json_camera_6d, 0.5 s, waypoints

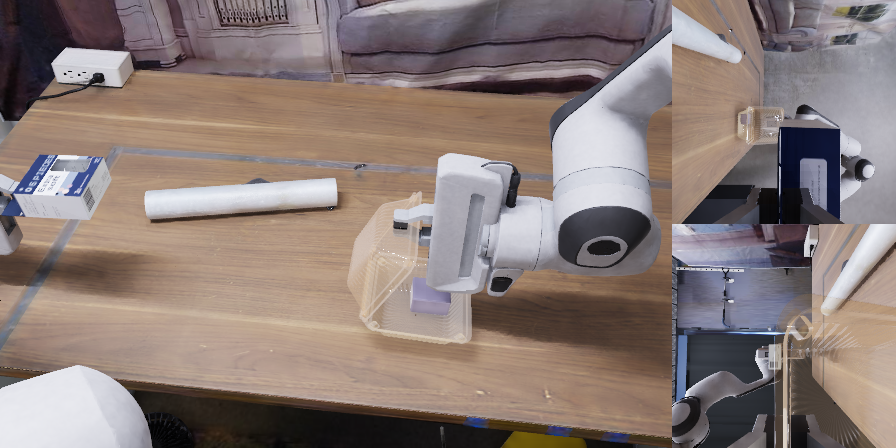R 81 -1 779, -99 -8 12, 3 72 69, 2. L -401 -36 813, 100 7 -7, 1 -72 -70, 2. Camera 717, 1 -72 -70
{"right": {"position": [0.081, -0.001, 0.779], "rotation": [0.145, -0.690, 0.710, 0.027, 0.720, 0.694], "gripper": 0.002}, "left": {"position": [-0.401, -0.036, 0.813], "rotation": [0.099, -0.694, 0.713, 0.006, -0.716, -0.698], "gripper": 0.002}}

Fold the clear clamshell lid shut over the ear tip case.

{"right": {"position": [0.079, -0.003, 0.779], "rotation": [0.128, -0.691, 0.712, 0.003, 0.718, 0.696], "gripper": 0.000}, "left": {"position": [-0.401, -0.036, 0.813], "rotation": [0.101, -0.694, 0.713, 0.008, -0.716, -0.698], "gripper": 0.000}}
